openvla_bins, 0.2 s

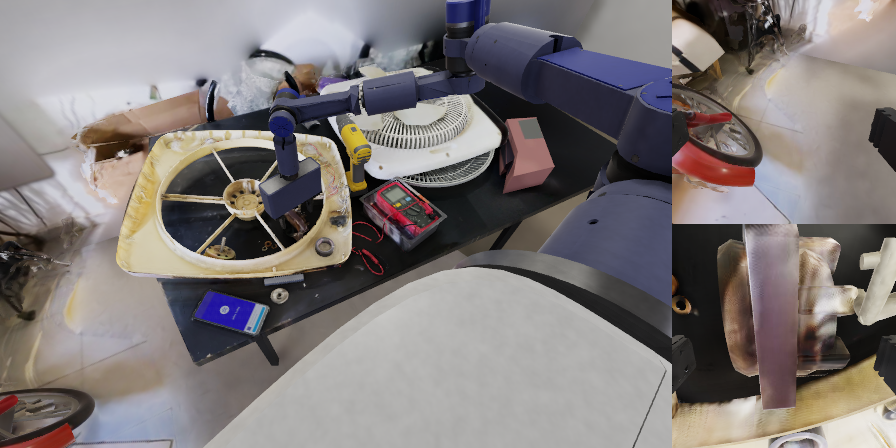R -104 -22 849, 0 61 79, 76 -52 39, 80. L -730 341 605, -55 -15 82, 73 -56 38, 82. Base. Head -43 53. Camera 739, 0 -60 -80

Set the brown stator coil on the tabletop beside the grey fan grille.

129 133 133 128 128 128 247 128 128 128 128 128 128 255 128 128 128 128 128
